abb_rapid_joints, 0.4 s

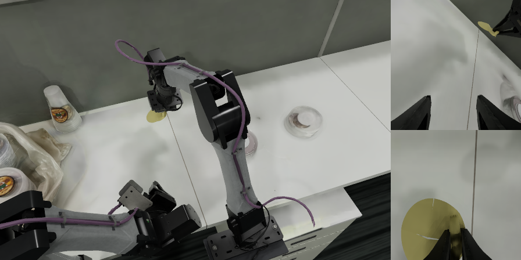R joints 12 119 95 -46 0 11, 469 -110 113, 33 7 -94, 3 -100 -6, 9. L joints -84 79 28 -15 -65 -107, 174 -2 126, 92 -8 -39, 20 -75 63, 40. Camera -221 4 855, 60 -20 -78, -32 -95 0
T_ROB_R: MoveAbsJ [12.2,119.2,95.1,-46.1,0.3,10.7], vmax, fine, tool0;
T_ROB_R: g_MoveTo 9.3;
T_ROB_L: MoveAbsJ [-84.0,78.6,27.7,-15.1,-64.7,-106.9], vmax, fine, tool0;
T_ROB_L: g_MoveTo 39.9;

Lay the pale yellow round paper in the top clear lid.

T_ROB_R: MoveAbsJ [1.2,98.5,72.0,-39.6,2.7,15.8], vmax, fine, tool0;
T_ROB_R: g_MoveTo 0.0;
T_ROB_L: g_MoveTo 40.4;
